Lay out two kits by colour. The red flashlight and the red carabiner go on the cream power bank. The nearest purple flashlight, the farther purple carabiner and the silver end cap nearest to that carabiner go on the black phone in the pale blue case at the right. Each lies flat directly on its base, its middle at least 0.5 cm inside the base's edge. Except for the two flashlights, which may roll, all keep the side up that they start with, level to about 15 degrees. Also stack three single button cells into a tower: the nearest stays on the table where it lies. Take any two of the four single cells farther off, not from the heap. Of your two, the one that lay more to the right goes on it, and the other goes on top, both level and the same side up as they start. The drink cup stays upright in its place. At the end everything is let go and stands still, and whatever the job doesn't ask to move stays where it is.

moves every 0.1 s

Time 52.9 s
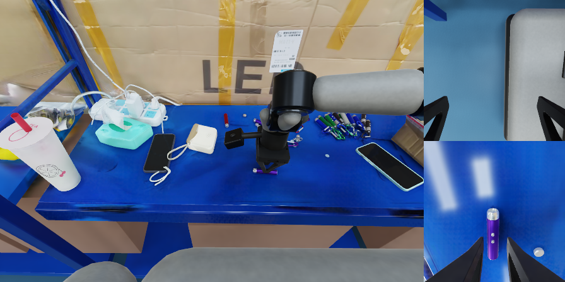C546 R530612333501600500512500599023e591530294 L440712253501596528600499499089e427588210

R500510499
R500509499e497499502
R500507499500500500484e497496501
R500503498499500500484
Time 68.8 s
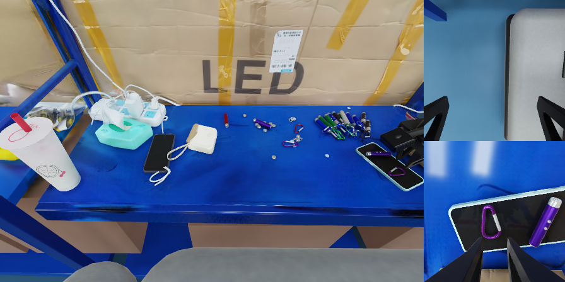C546 R615605335501600499481501598024e610513257 L440712253501596528600499499089e427588210

R463482538
R448494545499500501500
R444498548
R444498549499501501500
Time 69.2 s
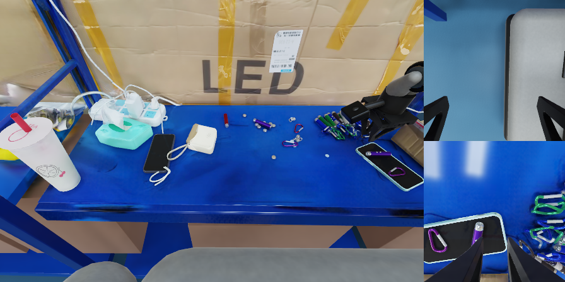C546 R598602354502600501483499599024e606516270 L440712253501596528600499499089e427588210

R444500547
R443500547499501502500
R444500547
R448502543498500500500e469524542
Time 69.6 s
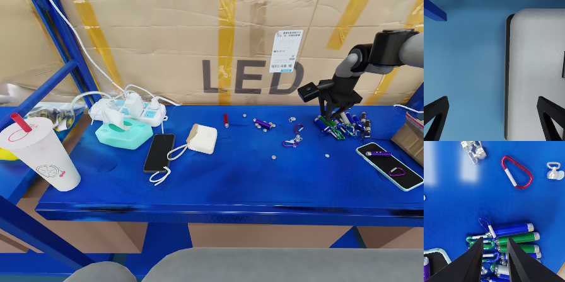C546 R578602375501600501485499599024e596523288 L440712253501596528600499499089e427588210

R451503539e465524539
R463510527498500501500
R475514516
R488516507
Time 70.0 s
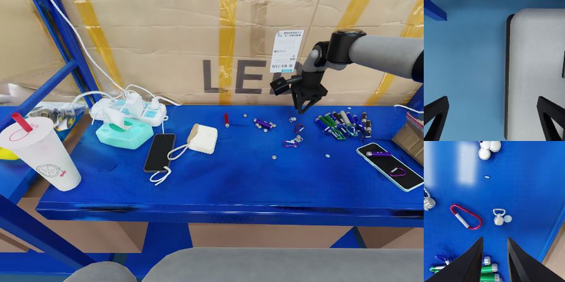C546 R565606386501600501485500599024e586531299 L440712253501596528600499499089e427588210

R495515503
R498510501
R497505501
R497500502
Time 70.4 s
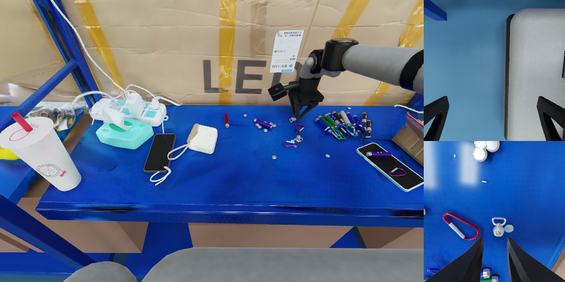C546 R565611386501600499486501599024e584534300 L440712253501596528600499499089e427588210

R498497502
R500497501
R499497501
R499497501
R499497501
R500497501
R500498501
hold
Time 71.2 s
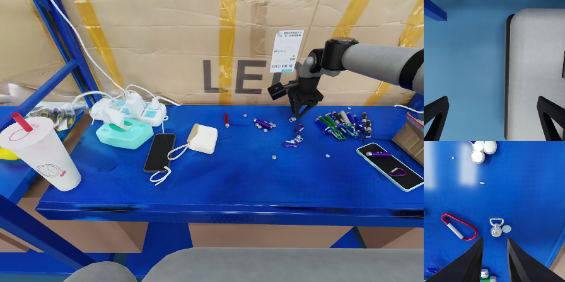C546 R564610386501600499486501599024e584534301 L440712253501596528600499499089e427588210

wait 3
R499503500500501500500
R498506500500503500500
R498509500
R500510500
R501509499
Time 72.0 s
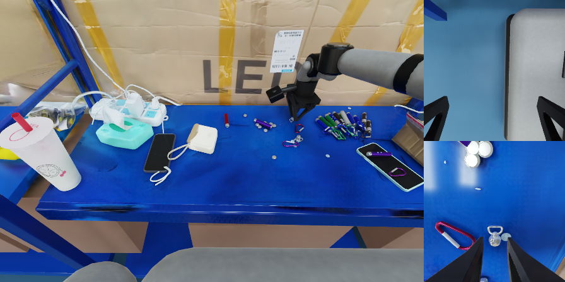C546 R564614386501600499488501599024e583536301 L440712253501596528600499499089e427588210

R500507499
R500504500500500500484
R500503500500500500484
R501501500500500500493
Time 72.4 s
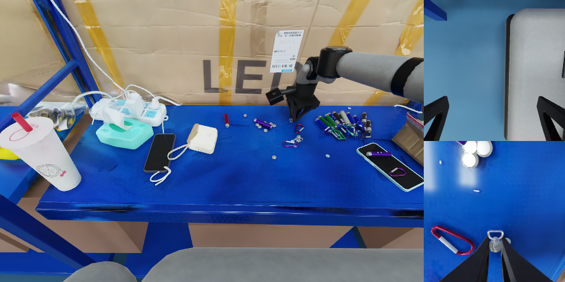C546 R564615386501600500488501599011e583536301 L440712253501596528600499499089e427588210

hold
R500500499
R500499499
R501492499500500500505
R500484500
R504471495
R511460490
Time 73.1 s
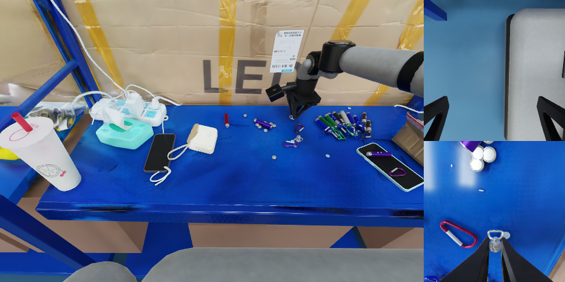C546 R563609385500600500486500599011e585533299 L440712253501596528600499499089e427588210

R526468479
R537482469
R549494458
R554497454499501500500
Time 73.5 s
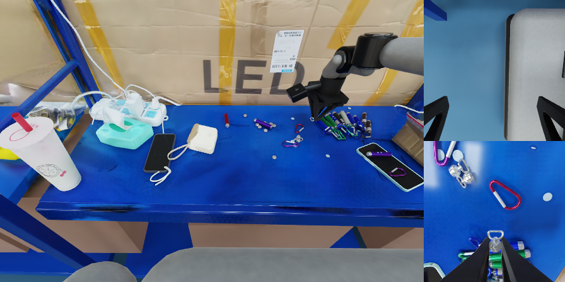C546 R577605372500600499486501599011e597525288 L440712253501596528600499499089e427588210

R555494454
R553492456
R551494454501500500500
R551495453
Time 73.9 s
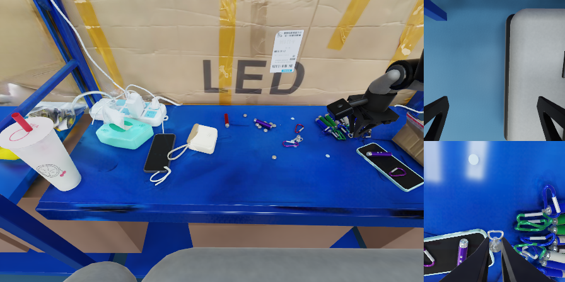C546 R597604354501600499484501599011e607518271 L440712253501596528600499499089e427588210

R546499457
R540502463
R526505474
R516507483
